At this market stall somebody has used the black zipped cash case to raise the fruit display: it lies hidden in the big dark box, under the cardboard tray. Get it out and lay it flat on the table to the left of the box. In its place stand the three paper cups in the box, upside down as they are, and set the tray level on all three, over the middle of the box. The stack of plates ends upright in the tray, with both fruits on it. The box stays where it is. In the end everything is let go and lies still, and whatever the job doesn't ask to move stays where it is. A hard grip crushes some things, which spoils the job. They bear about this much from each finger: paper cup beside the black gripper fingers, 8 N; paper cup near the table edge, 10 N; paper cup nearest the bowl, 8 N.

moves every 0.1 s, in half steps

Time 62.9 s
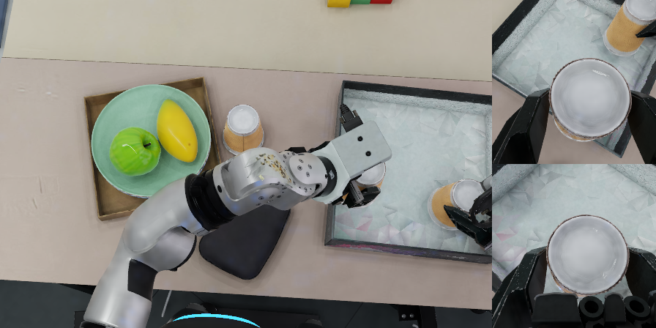C573 R578705297455568558580502559056e573661235 L546691306569568526539495408055e476666277

R516532491498506496500 L548530491508494502500
R514538491498504496500 L544542493508492504500
R512542491 L540548492508494502500
R516542491496504496500 L526546498510494501500
R515530489496504496500 L514544501510496501500
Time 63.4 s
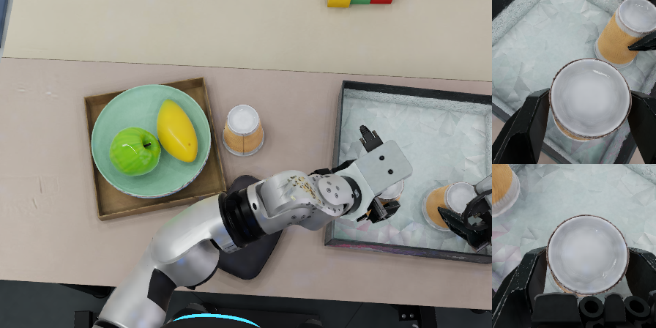C573 R577711297455567559581502559056e573665236 L553701304567568529545494411055e482671273

R517520487494504494500 L510540499510500501500
R515512487494504494500 L506522502510502501500
R515512487494504494500 L508518500510504501500
R513510487496504496500 L510520495508506502500
R513510487496502496500 L508524496508506502500
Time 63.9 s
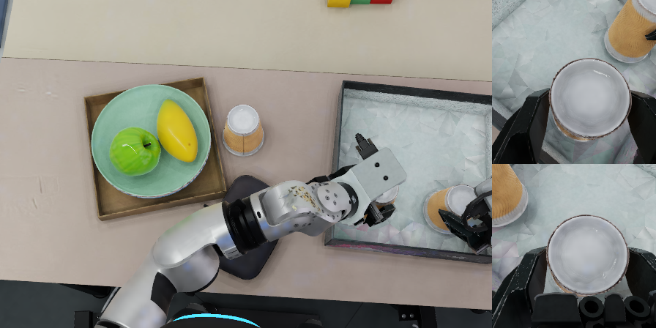C573 R578713297456568559582502558056e573665236 L553709305566568532547496412055e482675272

R510508491 L508512496508506502500
R508504496 L508508496508506502500
R504504498 L508508494508504502500
L508512494508504500500
L510510493508506500500
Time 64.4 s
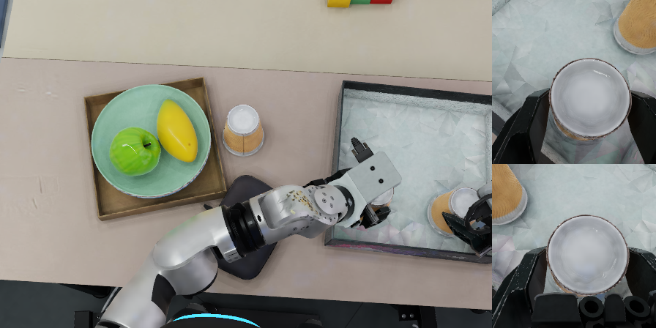C573 R580713296458569558582502557056e573665236 L553713305566568532547496412055e482677272

L512506493508506500500
L510504495508506502500
L510502493508506502500
L510496493508506502500
L510494491506506502500
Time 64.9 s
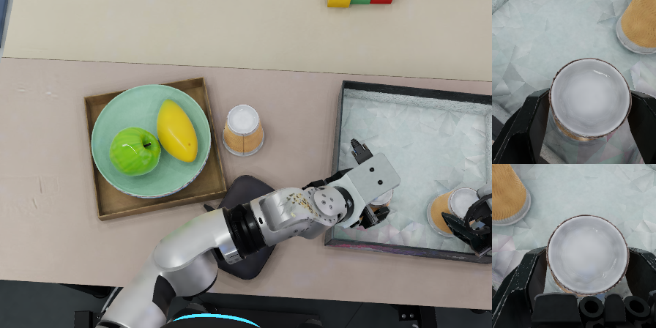C573 R580713296458569558582502557056e573665236 L553715306566568532547497412056e482678272

L510494491506506502500
L508494492506506502500
L508494494506506500500
L506494496
L502496500
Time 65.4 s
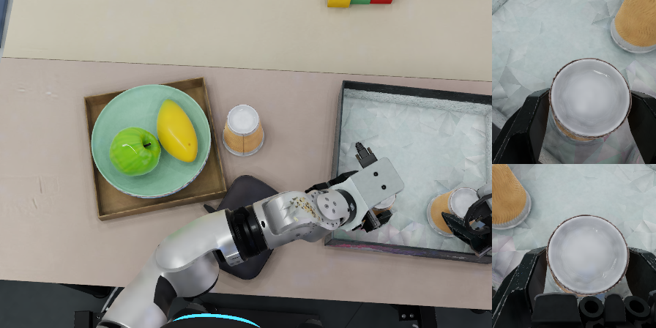C573 R580713296458569558582502557056e573665236 L554714305566568532545499410056e482678271

hold
hold
hold
hold
R500500500500500500517 L500502500500498500516
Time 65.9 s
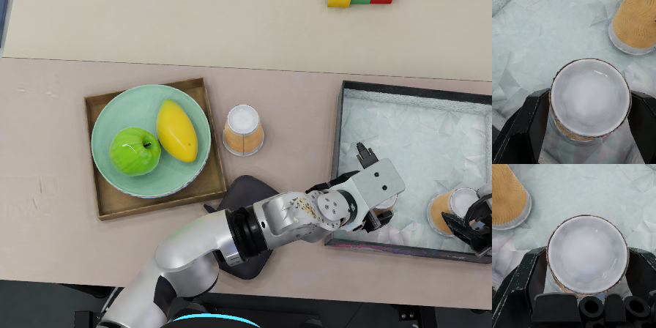C573 R580713296458569558582502557059e573665236 L554714304567567532544499410059e482678271

R500502500500500500517 L500502500500498500516
R500500500500500500509 L500502500500500500509
hold
R504482492 L492480494
R509466485 L483460491
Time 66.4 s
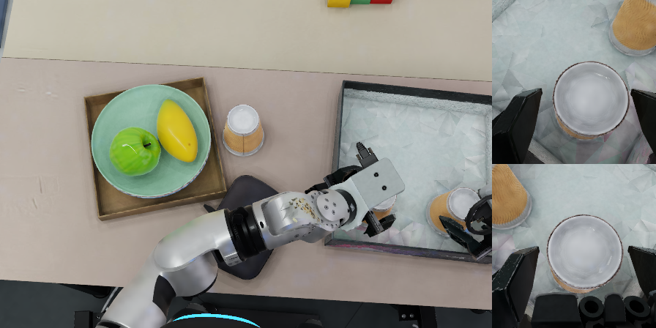C573 R580713296458570558582501558072e573665236 L554713305567567533544500410071e482678272

R509450483500498502500 L471442486496502500500
R507444488500496508500 L467436480494508500500
R498454502499488512500 L449442485494514502500
R489462519499482516500 L437454488492518504500
R493478518497484512500 L445466489492516504500
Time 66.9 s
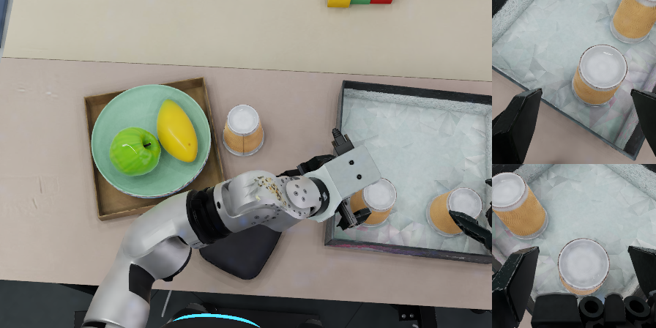C573 R579702296447566554575506566072e573663238 L542702304566570529540500408071e472675277

R481490515492488506500 L445476487492516502500
R463492522492490504500 L435482492492516502500
R446492529492486504500 L424484496492516504500
R459498520494490504500 L453488491494512502500
R459502516494494500500 L453494491494510502495
